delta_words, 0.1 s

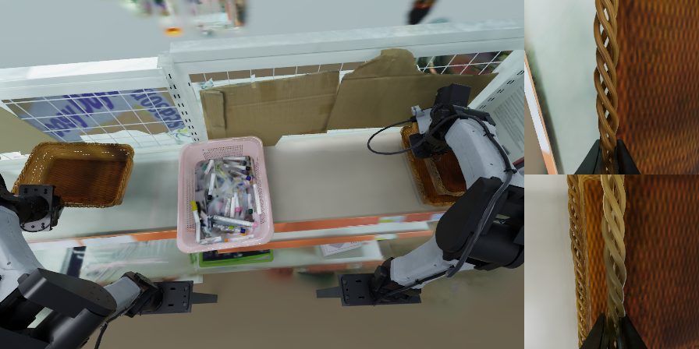R 465 652 390, 36 90 25, 92 -39 6, 8. L -528 611 215, -20 90 40, 5 -39 92, 9. Camera 790, -2 90 44, 100 2 0

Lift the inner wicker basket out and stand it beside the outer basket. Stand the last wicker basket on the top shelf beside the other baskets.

R left 13 down 1 near 2 tipaway 0 close 8 L right 12 near 1 cw 2 close 9
